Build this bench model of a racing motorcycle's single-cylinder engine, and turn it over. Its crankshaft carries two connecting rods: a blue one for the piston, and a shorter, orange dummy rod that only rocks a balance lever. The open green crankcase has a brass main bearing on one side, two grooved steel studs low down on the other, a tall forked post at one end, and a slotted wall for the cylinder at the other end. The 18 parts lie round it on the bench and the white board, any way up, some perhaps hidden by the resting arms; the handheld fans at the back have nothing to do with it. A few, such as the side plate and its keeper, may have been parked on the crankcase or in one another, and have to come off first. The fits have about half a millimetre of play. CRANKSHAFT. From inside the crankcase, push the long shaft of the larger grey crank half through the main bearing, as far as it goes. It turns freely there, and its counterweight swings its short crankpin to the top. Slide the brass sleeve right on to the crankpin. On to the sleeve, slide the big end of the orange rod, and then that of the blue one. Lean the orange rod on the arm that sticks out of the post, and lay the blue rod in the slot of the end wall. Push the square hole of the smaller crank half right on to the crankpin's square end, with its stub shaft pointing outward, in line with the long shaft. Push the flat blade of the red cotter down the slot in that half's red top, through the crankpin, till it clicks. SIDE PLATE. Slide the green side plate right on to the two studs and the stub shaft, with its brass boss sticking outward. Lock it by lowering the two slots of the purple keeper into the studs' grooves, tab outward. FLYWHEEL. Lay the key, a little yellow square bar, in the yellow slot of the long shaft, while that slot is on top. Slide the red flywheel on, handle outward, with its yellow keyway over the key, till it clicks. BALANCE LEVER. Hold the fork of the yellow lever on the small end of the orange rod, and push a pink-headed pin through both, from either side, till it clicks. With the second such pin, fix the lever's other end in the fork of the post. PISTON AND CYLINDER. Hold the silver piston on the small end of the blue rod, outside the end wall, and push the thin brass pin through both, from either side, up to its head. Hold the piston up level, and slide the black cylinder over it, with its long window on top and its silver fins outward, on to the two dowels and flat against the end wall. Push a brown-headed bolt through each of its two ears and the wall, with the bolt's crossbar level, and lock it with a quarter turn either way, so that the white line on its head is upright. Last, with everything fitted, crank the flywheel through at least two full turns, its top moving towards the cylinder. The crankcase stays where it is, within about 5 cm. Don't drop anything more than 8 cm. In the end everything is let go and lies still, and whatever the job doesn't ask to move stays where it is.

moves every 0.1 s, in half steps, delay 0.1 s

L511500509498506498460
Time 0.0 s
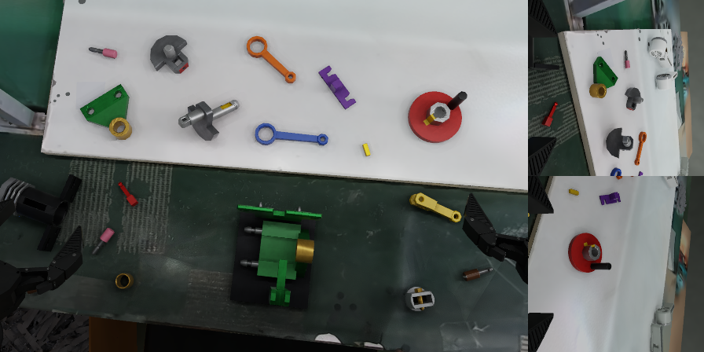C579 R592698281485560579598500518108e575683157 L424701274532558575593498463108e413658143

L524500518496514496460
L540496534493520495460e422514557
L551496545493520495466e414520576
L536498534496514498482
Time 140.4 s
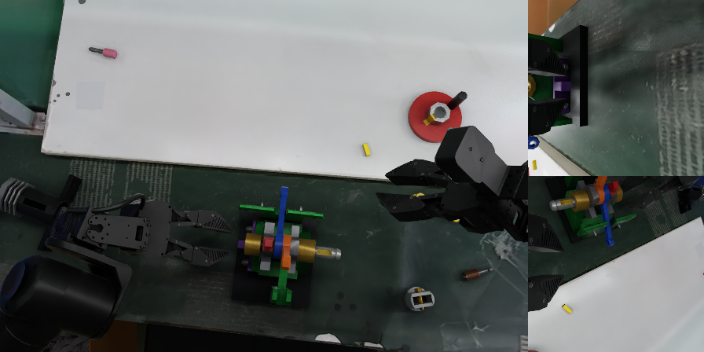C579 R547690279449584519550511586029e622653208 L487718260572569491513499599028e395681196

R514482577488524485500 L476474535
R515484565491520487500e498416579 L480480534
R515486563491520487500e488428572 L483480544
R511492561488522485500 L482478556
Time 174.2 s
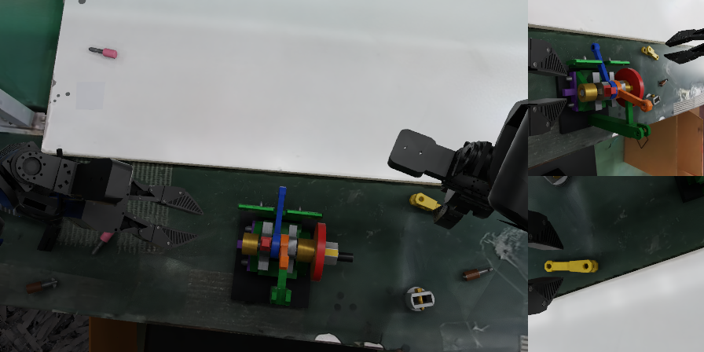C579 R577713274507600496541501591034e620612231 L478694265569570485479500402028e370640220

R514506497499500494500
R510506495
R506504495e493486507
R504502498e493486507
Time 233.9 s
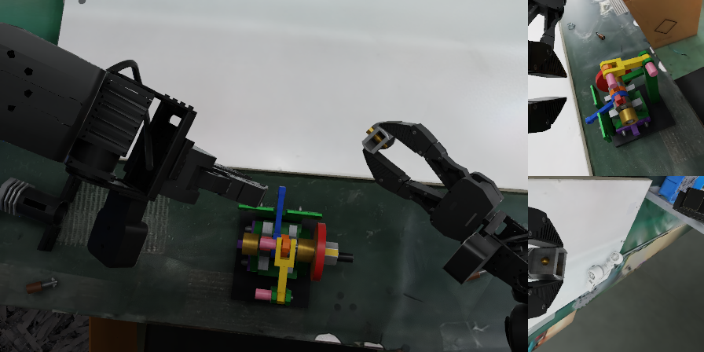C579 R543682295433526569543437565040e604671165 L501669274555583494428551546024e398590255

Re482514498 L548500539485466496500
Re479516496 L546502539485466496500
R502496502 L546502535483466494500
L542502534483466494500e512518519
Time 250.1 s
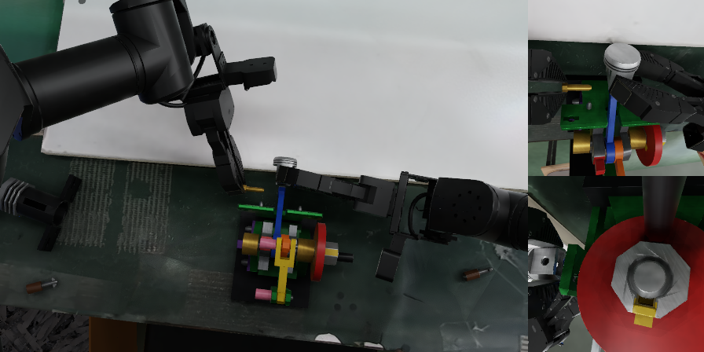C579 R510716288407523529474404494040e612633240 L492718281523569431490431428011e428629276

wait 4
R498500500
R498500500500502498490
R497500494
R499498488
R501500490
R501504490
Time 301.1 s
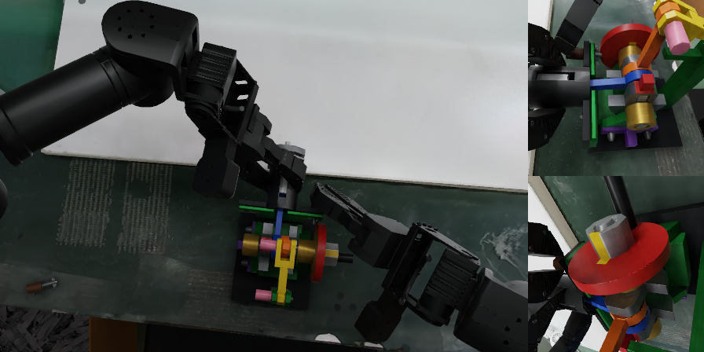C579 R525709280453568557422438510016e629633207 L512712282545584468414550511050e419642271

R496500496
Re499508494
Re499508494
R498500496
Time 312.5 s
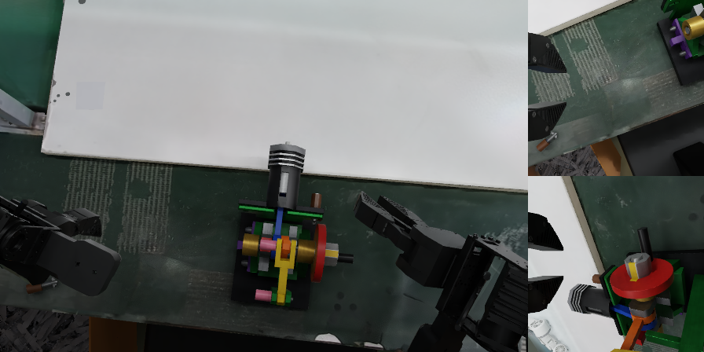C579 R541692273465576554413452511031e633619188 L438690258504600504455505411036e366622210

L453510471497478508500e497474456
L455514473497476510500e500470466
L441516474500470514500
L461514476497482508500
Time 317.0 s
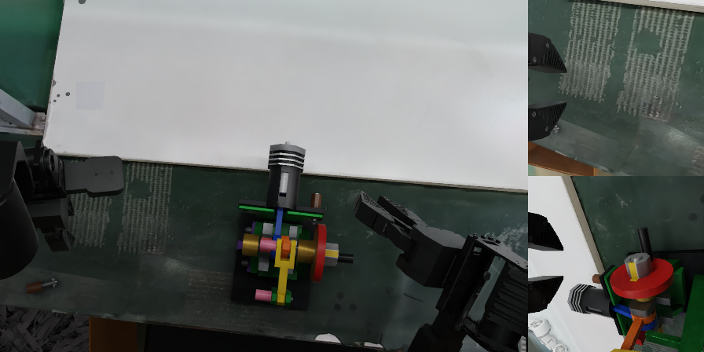C579 R541692273465576554413452511031e633619188 L423715265483597485513487402036e375622238

L473486457505490532500
L462478462507488529500e557402560
L452470443510488533500e552412549
L445466436512488535500e548418537
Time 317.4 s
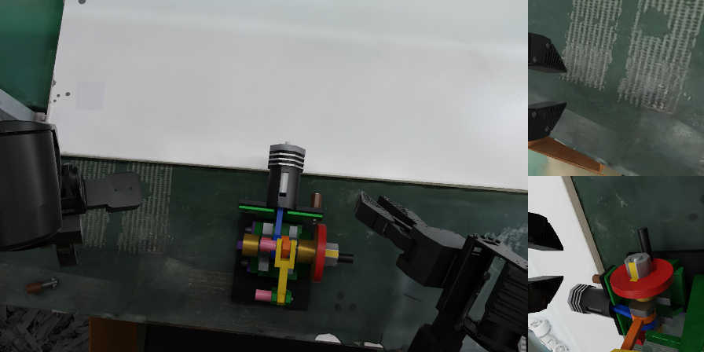C579 R541692273465576554413452511031e633619188 L422717260473595484518488402036e383615249

L446468431510488535500e546420531
L452470445509490529500e543424524
L453482459509492523500e536438516
L461500478506496515500
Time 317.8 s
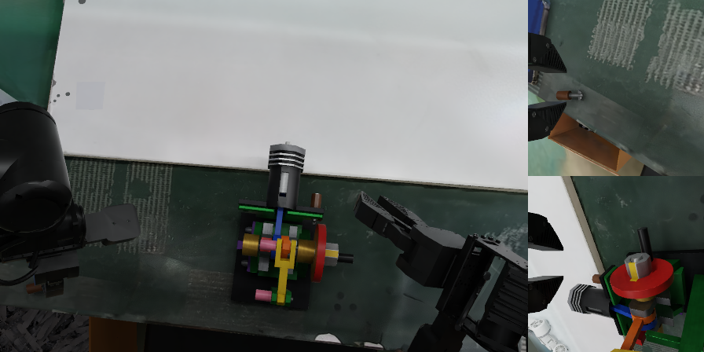C579 R541692273465576554413452511031e633619188 L415714249459590486524496403036e389604254

L478508478501498508500
L484508484501500506500
L489506487e521478510
L491506489500500504500e523474510
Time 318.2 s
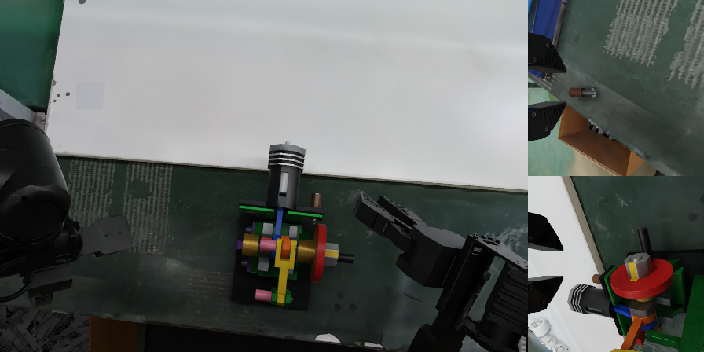C579 R541692273465576554413452511031e633619188 L410715246454588487526500403036e392600255

L489502491
L491504491500500504500
L493504491
L493504489500500502500
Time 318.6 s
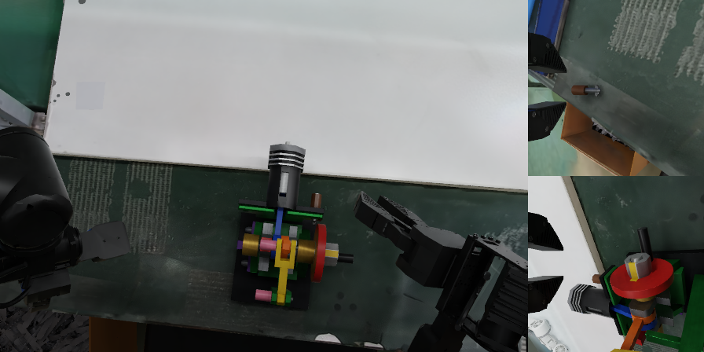C579 R541692273465576554413452511031e633619188 L408715244452587487526501403036e394597256

L495504492e511492505
L500502496e511492505
hold
hold
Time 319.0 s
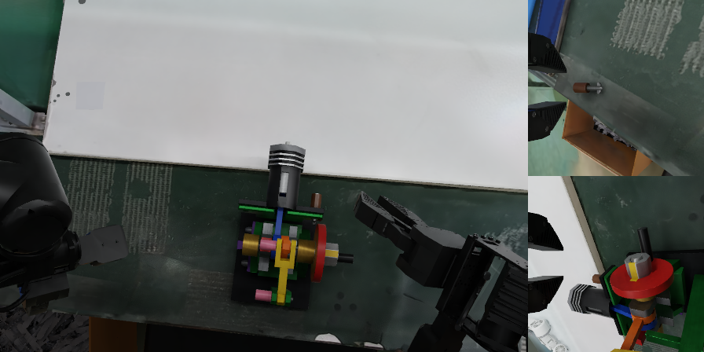C579 R541692273465576554413452511031e633619188 L407716243451586487526501404036e395596257

hold
L490520497
L479538494
L477542488
L487524493
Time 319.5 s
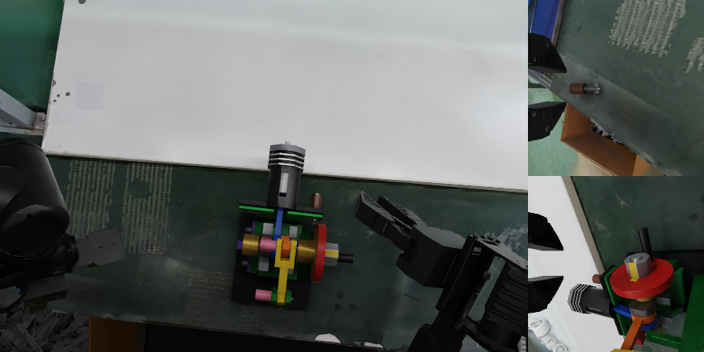C579 R541692273465576554413452511031e633619188 L405720242451586488526501403036e394599257

L491518495
L490520497
L489522495
L491518495
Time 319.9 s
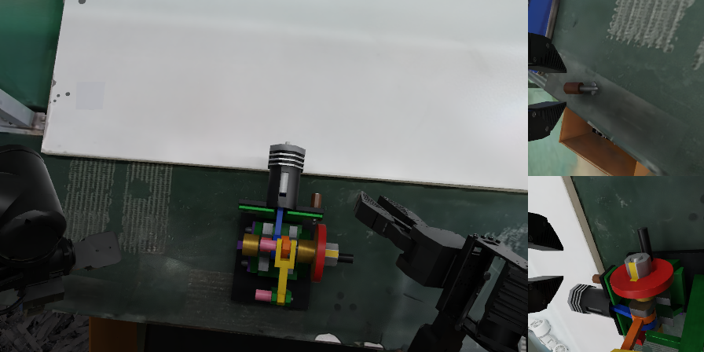C579 R541692273465576554413452511031e633619188 L403724242451586488526501403036e392603256

L494514497
L494512497e490520497
L496510496e489520495
L496510498
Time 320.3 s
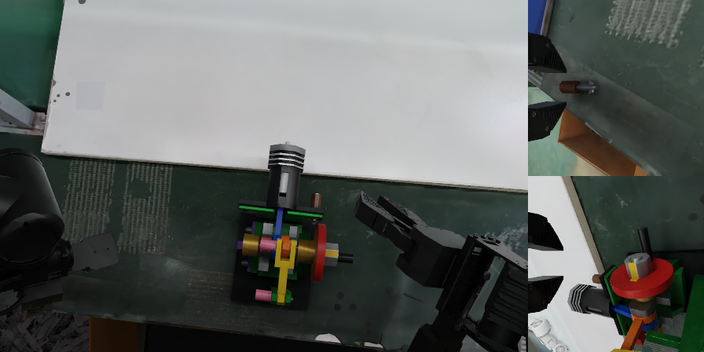C579 R541692273465576554413452511031e633619188 L401727241451586487526501404036e391605256

L494510501
L494510501
L498506498500500502464
L500502498500500502464
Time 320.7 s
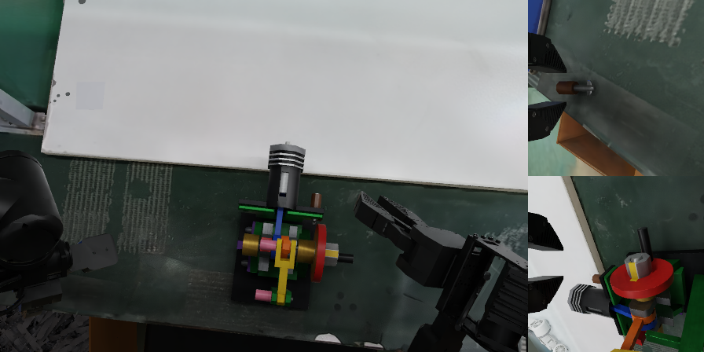C579 R541692273465576554413452511031e633619188 L400729241451586488526501403031e390607256

L500500500500500500473e496506498
L500500502500500500485
L500502502500500500485
L500500500500500500485
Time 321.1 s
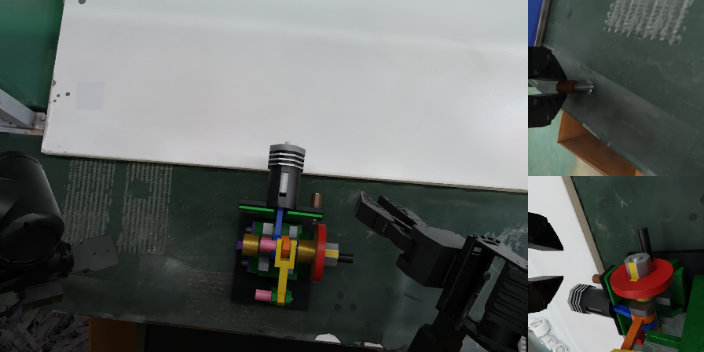C579 R541692273465576554413452511031e633619188 L400729241451586488526501403015e389608256

hold
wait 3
L500480500
L500458502
L509436507500510500490
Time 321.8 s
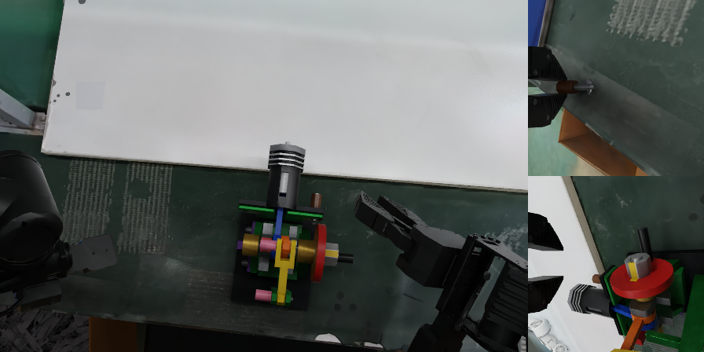C579 R541692273465576554413452511031e633619188 L400726241451586488526501403015e389606255

L519424512500518498490
L532410519498528496490
L539402526498536496490
L546406533500540498490e544414493
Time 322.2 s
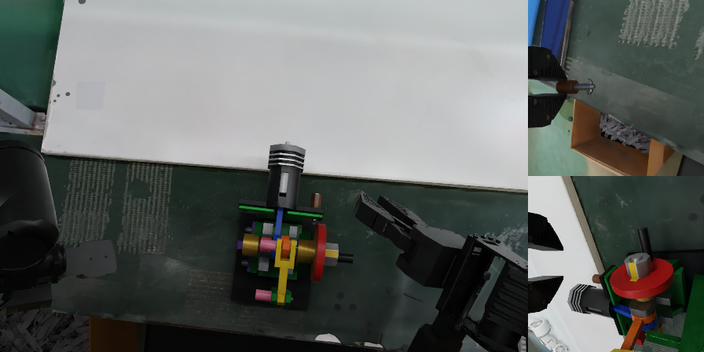C579 R541692273465576554413452511031e633619188 L405711243450586493512499401015e390596252

L550412535500542496490e543416489
L557426540500542496490
L563438541500540498490
L567456541500536498490
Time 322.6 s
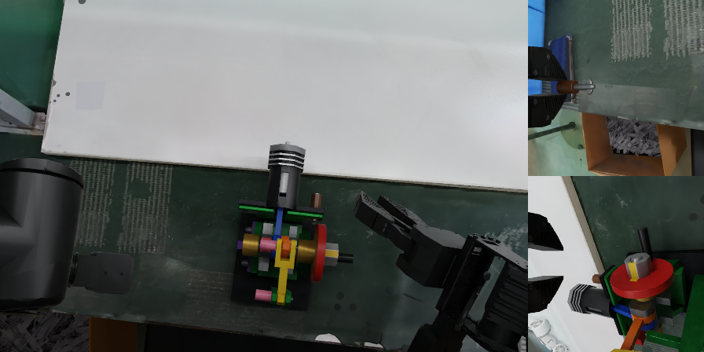C579 R541692273465576554413452511031e633619188 L415694249452588504485497401015e397583250

L564468537500534496490
L549478527500526498490e537456492
L549482525498526498490e549442487
L552480533498528500490
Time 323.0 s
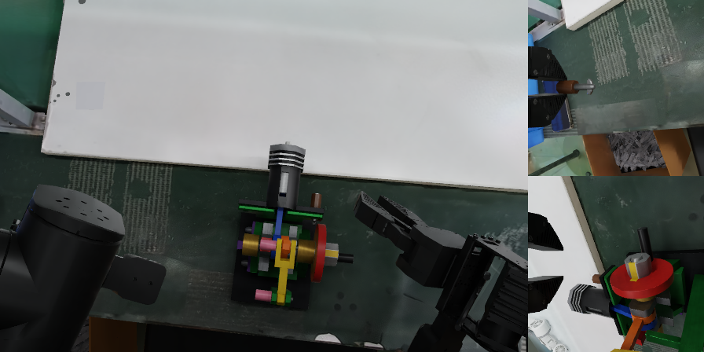C579 R541692273465576554413452511031e633619188 L428689256456589514464497407015e404578252

L547484527498524500490
L551490529500524500490
L558494532498526498490e549466493
L558494532498524498490e545468491
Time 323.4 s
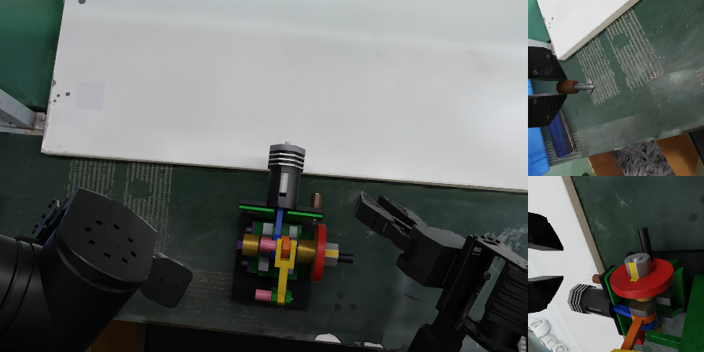C579 R541692273465576554413452511031e633619188 L439686263461590521447496415015e412571251

L552494535500522500490
L558498534498524498490
L558500532496524498490
L556500532498524500490
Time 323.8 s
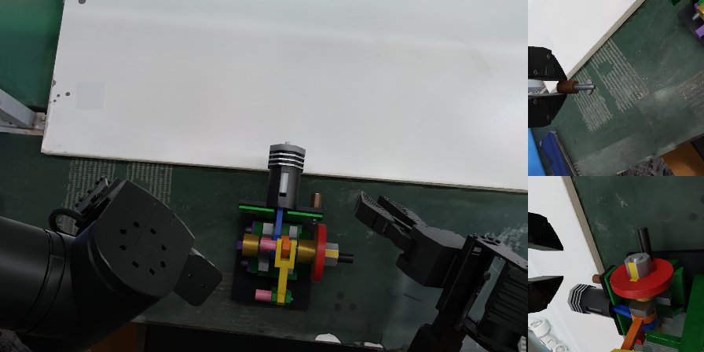C579 R541692273465576554413452511031e633619188 L451686270466590526432496427015e420567250

L558502534498524500490
L556504530498524498490
L556506532498524498490
L558510532498526500490
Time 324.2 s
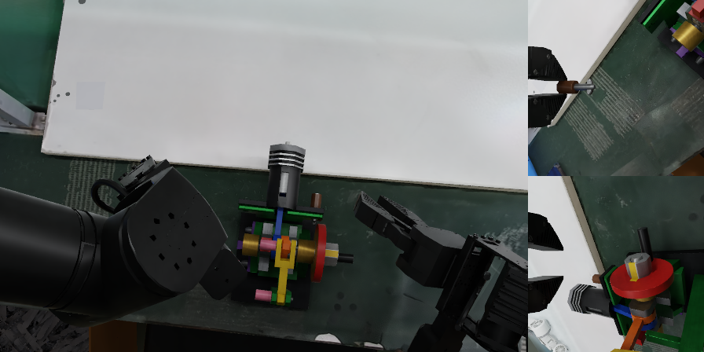C579 R541692273465576554413452511031e633619188 L464686277473591531420496440015e426566252

L552510531498522500490
L549514529496524498490e509524527
L556516532496528498490e505530532
L545516523496520498490
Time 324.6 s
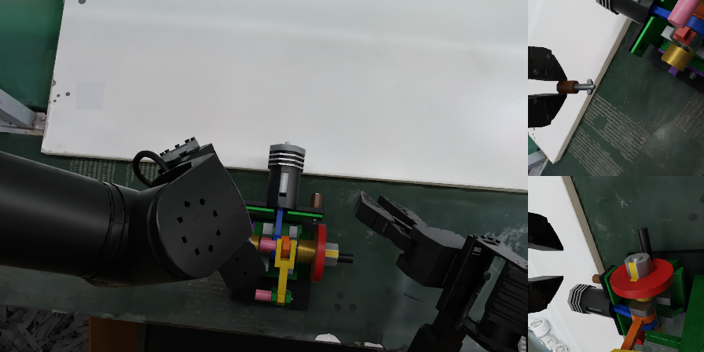C579 R541692273465576554413452511031e633619188 L475688283480592534410497457015e431568255

L545520525498522498490
L552528531498530498490
L539524522498522500490e505534530
L534532520498522500490e500544534
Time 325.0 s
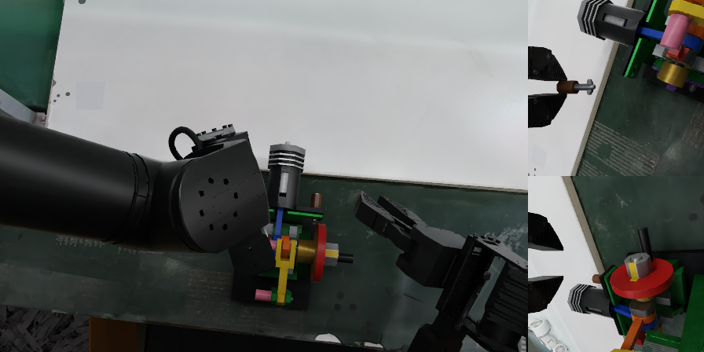C579 R541692273465576554413452511031e633619188 L485692289488592536403497475015e434573260

L542546520496528496490
L530538515496522498490
L519536512498518500490
L522538514498520498490e495544527
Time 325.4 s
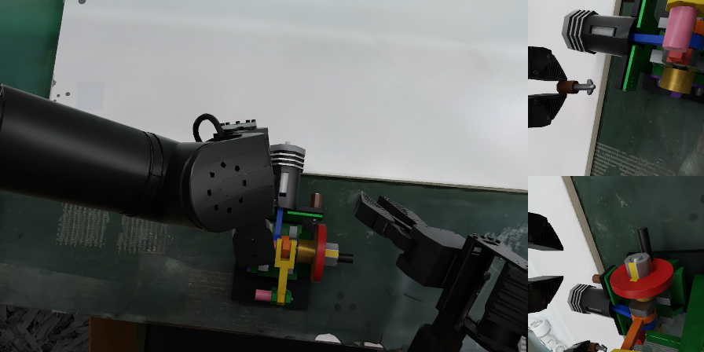C579 R541692273465576554413452511031e633619188 L492699293495593536400499491015e435580265

L517540510496520500490e489550529
L513532505496512500490
L512524497498510500490
L509520491500510498490
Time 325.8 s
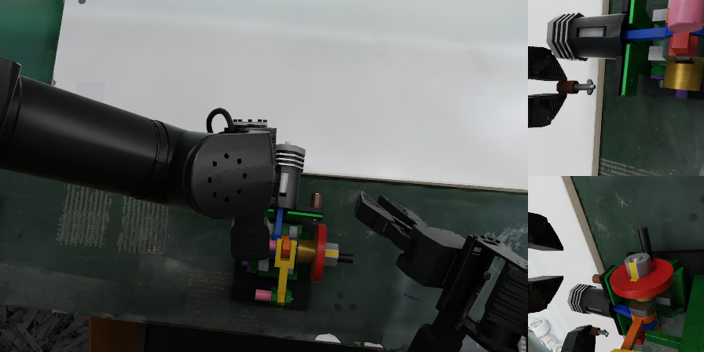C579 R541692273465576554413452511031e633619188 L496705294500594535400499503015e435587269

L505518487500508500490e485528512
L503514488498506500490e483532512
L505512487498504498490
L505510491500506500490
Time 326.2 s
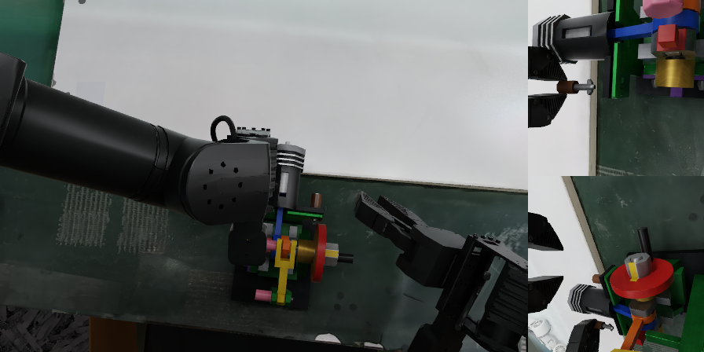C579 R541692273465576554413452511031e633619188 L497708293503594535400500509015e433591271

L505510491
L503510492498506500490e489522507
L501508494e483524508
L500506496
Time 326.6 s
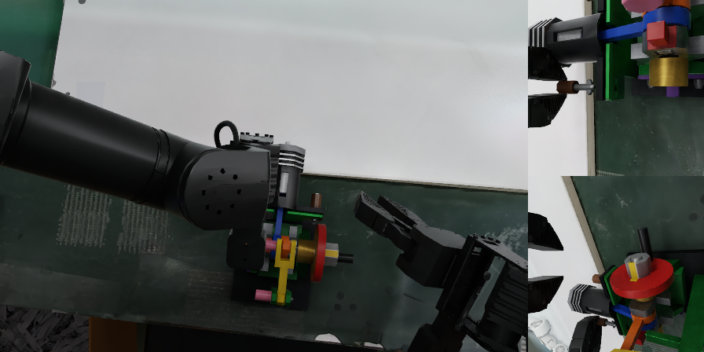C579 R541692273465576554413452511031e633619188 L498710292504594535401500513015e433593272

hold
hold
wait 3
L500500500502502500490
L499500494
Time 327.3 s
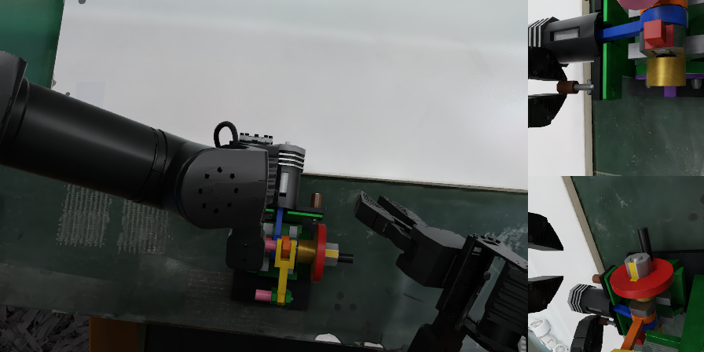C579 R541692273465576554413452511031e633619188 L498710291505594534401500513015e432594272

L497500488
L499500488e488514503
L497500492e486516503
L501502488
